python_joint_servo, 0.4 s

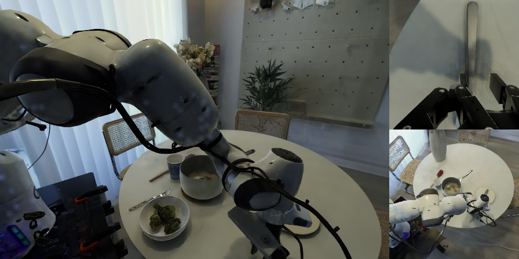R joints -49 59 16 -88 -24 139 -18, 543 -380 24, -8 2 -100, 7 100 1, 32. Camera 181 -579 590, 52 76 -39, 82 -57 -2
arm.servo_j([-0.853, 1.028, 0.281, -1.528, -0.422, 2.425, -0.308])
arm.gripper.move(0.032)

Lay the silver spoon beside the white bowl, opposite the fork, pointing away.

arm.servo_j([-0.849, 1.061, 0.273, -1.498, -0.432, 2.461, -0.305])
